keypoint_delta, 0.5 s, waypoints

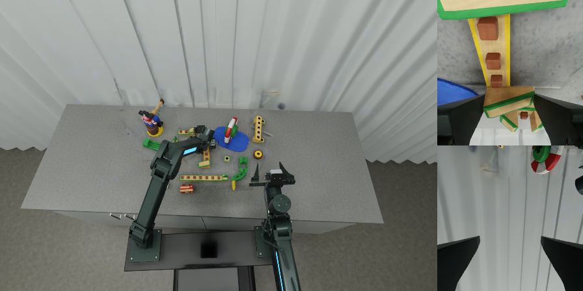R 196 832 345, -4 4 100, -100 2 -4, 86. L -97 1106 587, -6 86 50, -100 -2 -10, 63. Camera 1137, -1 89 46, 100 1 0

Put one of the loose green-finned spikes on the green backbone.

R500500500 L500500500481500498519500502
